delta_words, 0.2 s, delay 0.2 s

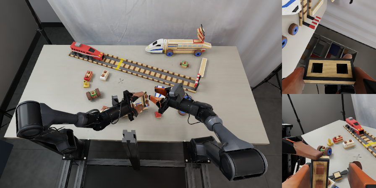R 49 667 388, -86 17 48, 51 23 83, 51. L -8 702 377, 84 14 53, -9 -92 39, 63. Camera 903, -1 86 50, 100 2 0

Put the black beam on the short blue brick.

R left 3 down 15 near 15 tipnear 3 ccw 3 tipright 3 open 1 L up 1 tipaway 0 close 13
